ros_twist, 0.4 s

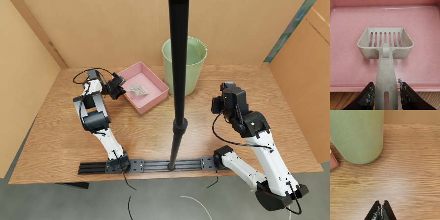R 222 -211 310, 82 0 -57, 0 -100 -1, 0. L 427 282 128, 47 -57 -68, -79 -61 -4, 21. Camera -189 48 909, 51 -2 -86, -3 -100 0

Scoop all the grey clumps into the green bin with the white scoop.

right_twist: {linear: {x: 0.000, y: 0.000, z: 0.000}, angular: {x: 0.00, y: 0.00, z: 0.00}}
right_gripper: {position: 0.000}
left_twist: {linear: {x: 0.000, y: 0.000, z: 0.000}, angular: {x: -0.01, y: 0.01, z: 0.01}}
left_gripper: {position: 0.000}
